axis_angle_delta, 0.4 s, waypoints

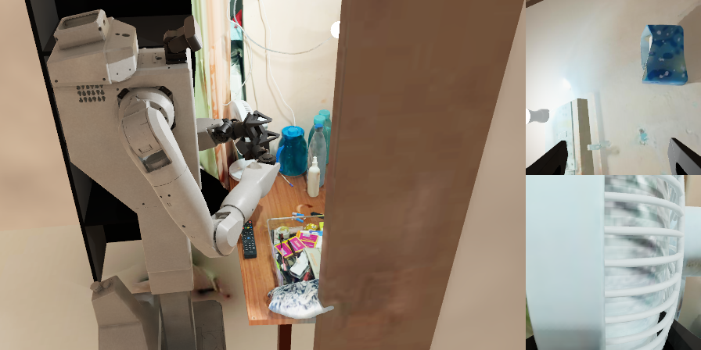R 348 350 202, -21 98 -7, 98 21 1, 58. L 395 65 419, 77 -56 30, 41 8 -91, 67. Camera 144 -1528 1330, 11 82 -56, 99 -13 0

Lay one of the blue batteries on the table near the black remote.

right position: 0.2 0.1 -0.1; rotation: -0.02 -0.15 -0.99 0.6; gripper: 8.9
left position: 0.0 0.0 0.0; rotation: 0.93 -0.16 -0.33 0.1; gripper: 6.7
